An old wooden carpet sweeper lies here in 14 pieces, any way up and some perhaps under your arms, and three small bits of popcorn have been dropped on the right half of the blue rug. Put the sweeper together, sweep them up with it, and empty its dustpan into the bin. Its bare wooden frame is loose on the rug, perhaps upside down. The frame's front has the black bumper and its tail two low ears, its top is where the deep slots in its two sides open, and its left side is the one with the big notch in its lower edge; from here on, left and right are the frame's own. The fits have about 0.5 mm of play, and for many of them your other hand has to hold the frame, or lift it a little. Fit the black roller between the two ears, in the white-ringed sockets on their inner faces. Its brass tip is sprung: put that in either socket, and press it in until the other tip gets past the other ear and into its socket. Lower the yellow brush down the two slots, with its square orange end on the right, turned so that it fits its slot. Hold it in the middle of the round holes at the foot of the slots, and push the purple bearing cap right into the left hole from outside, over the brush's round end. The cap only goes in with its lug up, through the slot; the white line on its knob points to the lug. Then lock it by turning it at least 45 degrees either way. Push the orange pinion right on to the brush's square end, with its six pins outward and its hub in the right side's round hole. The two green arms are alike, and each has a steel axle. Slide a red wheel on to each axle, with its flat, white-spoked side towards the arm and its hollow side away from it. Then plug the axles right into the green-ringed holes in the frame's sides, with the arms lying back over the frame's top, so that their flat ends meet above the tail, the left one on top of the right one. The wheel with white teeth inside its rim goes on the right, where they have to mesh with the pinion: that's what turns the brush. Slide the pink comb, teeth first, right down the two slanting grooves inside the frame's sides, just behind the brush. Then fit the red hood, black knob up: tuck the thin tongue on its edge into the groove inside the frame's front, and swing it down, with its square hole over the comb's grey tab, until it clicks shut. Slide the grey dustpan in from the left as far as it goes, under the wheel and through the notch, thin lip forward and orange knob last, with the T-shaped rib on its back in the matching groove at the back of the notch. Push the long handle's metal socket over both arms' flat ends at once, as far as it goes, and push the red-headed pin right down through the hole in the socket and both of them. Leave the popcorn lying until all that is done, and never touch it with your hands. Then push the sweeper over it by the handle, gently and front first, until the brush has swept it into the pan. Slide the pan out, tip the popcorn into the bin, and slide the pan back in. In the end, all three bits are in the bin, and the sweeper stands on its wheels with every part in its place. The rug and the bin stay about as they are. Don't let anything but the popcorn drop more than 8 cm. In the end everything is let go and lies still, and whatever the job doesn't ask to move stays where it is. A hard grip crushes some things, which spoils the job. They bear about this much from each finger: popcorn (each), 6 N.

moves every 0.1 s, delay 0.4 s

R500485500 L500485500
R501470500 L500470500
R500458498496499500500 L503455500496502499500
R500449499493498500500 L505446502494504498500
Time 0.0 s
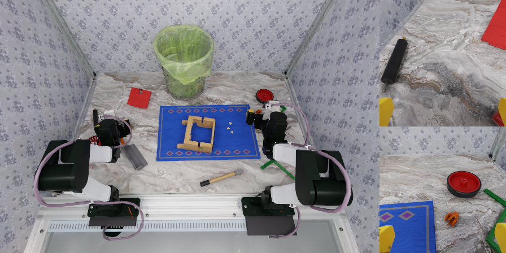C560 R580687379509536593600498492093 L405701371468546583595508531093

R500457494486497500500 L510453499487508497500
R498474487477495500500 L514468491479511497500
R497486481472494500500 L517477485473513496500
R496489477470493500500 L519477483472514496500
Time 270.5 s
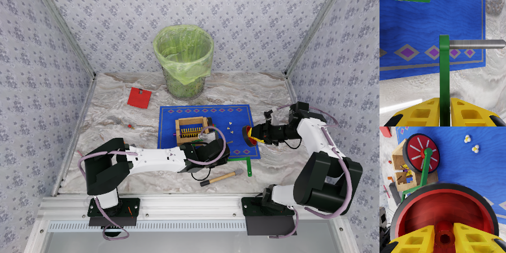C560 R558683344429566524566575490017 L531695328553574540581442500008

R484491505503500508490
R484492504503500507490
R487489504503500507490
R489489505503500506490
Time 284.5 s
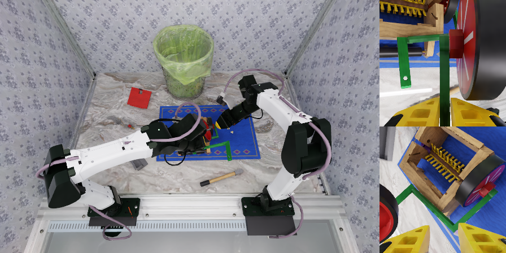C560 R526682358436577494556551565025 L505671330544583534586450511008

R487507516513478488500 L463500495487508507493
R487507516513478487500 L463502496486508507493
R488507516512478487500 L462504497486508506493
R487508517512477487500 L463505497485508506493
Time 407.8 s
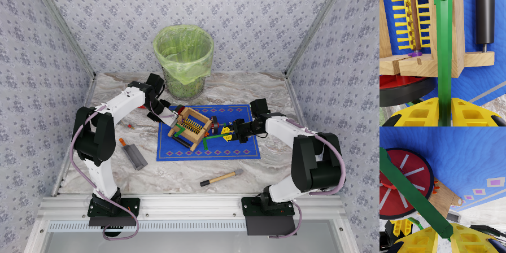C560 R534696352427567512517536408010 L473696372537593509441530425010

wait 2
L501500497500499500491
L500500495500497500491
L500500493500496500491
L500500491500494500491
L499500488500492500491
L499500487499490501491
L500500484499488501491
L500500483500487501491
L500500482500486501492
L501500482500485501492
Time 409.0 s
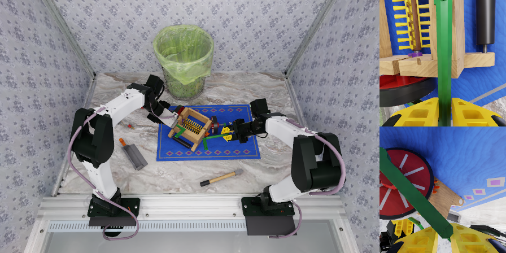C560 R534696352427567512517536408010 L473696371537592510444531423010

L502500484500485501492
L502500484501485501492
L502500485501484500492
L502500485501484500492
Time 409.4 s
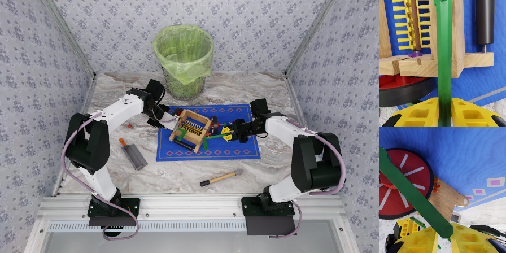C560 R534696352427567512517536408010 L473696366536592513452530417010

L503500487501484500492
L503501488501484500492
L503501488502483500492
L504501488502483500492
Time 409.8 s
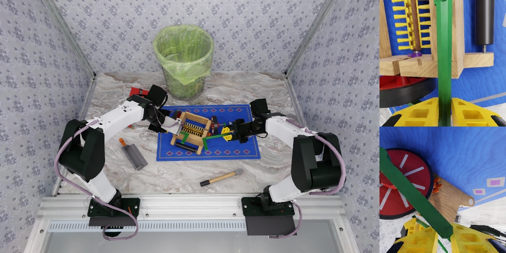C560 R534696352427567512517536408010 L474695360533593517462529412010

L504501488502483500492
L505501489502483499492
L505501490502483499492
L505501492502484499492
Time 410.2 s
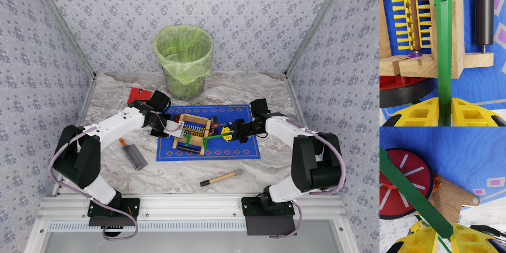C560 R534696352427567512517536408010 L475695355530593520473529408010

L504501495502486499492
L503501496502488499492
L502501497502488498492
L502501497502489498492
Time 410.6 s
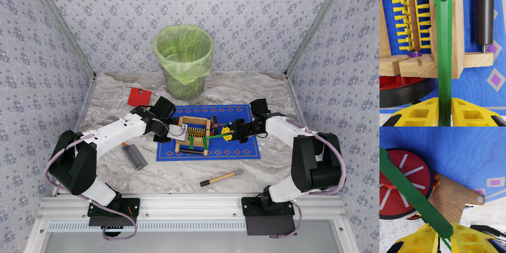C560 R534696352427567512517536408010 L477695351527593524484528405010

L502501498502489498492
L502501499503489499492
L502501499503490499492
L501501501503491499492
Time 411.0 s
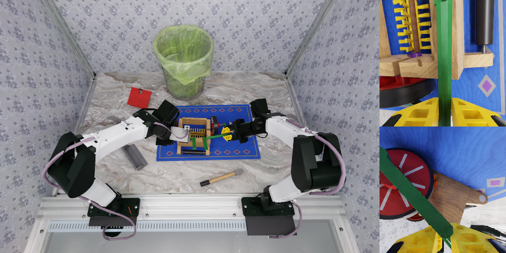C560 R534696352427567512517536408010 L479695348524594525491528404009

L500501503503492498492
L499501504503494498492
L499501505503494498492
L499501505503495498492
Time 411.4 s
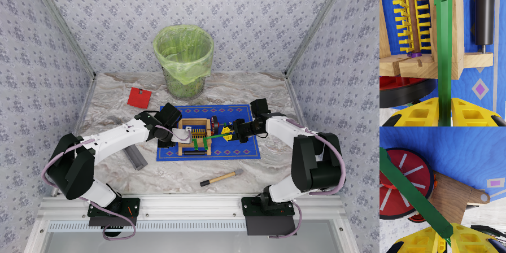C560 R534696352427567513517536408010 L480695346523594526496528404009

L498501505503495498492
L498501505503496499492
L498501505502497500492
L498501505502498501492
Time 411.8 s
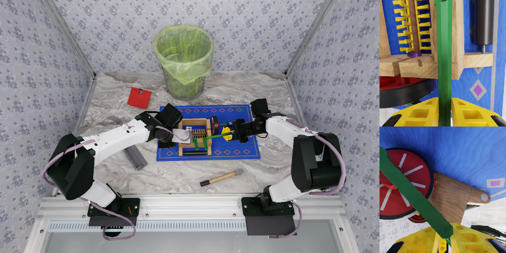C560 R534696352427567513517536408010 L480695346523594527498528404009

L498500504
L498500504
L498500503
L498500503
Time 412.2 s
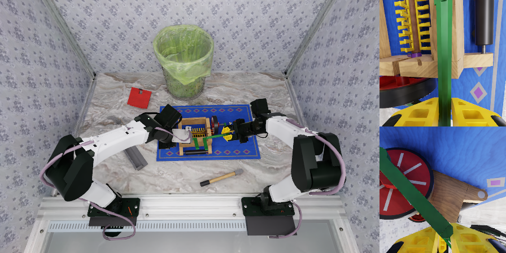C560 R534696352427567513517536408010 L480695346524593528501529404009

L498500503
L498500503
L499500502
L499500502
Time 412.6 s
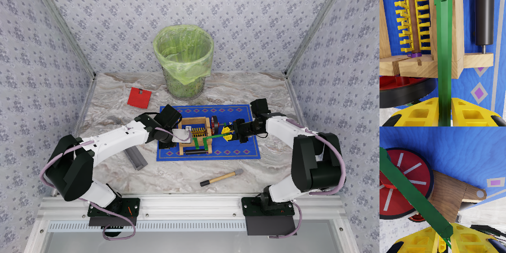C560 R534696352427567513517536408010 L480696346524593529502529404009

L499500502
L499500502
hold
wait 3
R500501499
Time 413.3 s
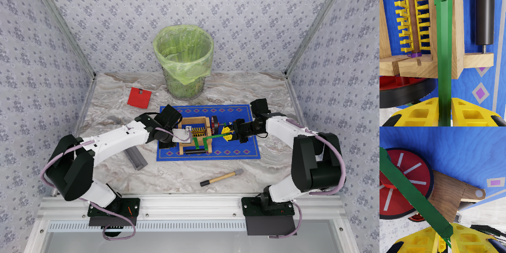C560 R534696352427567513517536408010 L480696346523593529502530405009

R500502498
R500503497
R500504496501501501491
R497504494
R494505493501500501491
R491502494
R490501495
R491501496
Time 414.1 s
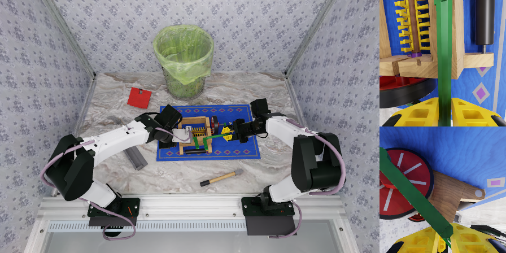C560 R534696352427567513517536408010 L480696347523593529502530405009

R492501497
R492501497
R492501497
R495501498
